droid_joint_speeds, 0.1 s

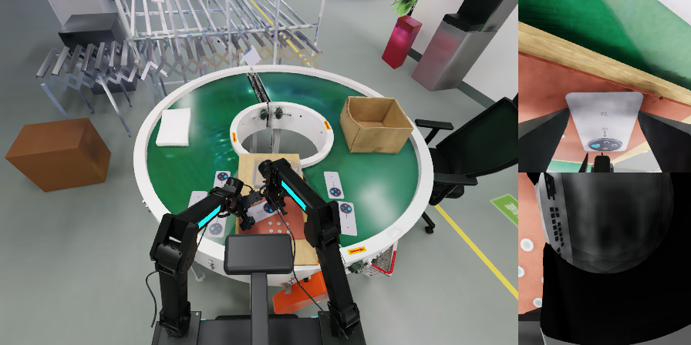R joints 27 134 122 -77 1 93, 412 -55 86, 0 -1 -100, 92 40 0, 20. L joints -21 110 75 -33 20 39, 380 46 71, 21 -42 -88, 90 44 0, 74. Camera -104 27 922, 64 -2 -76, -1 -100 2

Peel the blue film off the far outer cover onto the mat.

[0.03, 0.01, -0.10, 0.10, 0.00, 0.02, 0.76, 0.00, 0.00, 0.00, 0.00, 0.00, 0.00, 0.30]
